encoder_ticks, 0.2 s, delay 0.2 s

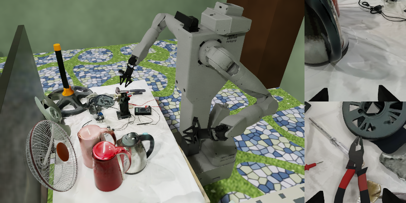R joints -14 -94 54 114 -72 -13 3, 451 -418 130, 55 33 -77, 52 -85 1, 52. L joints -49 19 41 -128 23 13 58, 289 385 214, 73 -58 -35, -62 -78 0, 44. Camera 793 1271 1131, -27 -78 -56, -94 33 0
1885,974,2660,3348,1233,1905,2085,52,1490,2260,2511,593,2312,2197,2710,44

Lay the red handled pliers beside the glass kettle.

1885,1003,2672,3323,1165,1934,2009,60,1521,2208,2592,607,2339,2203,2786,60
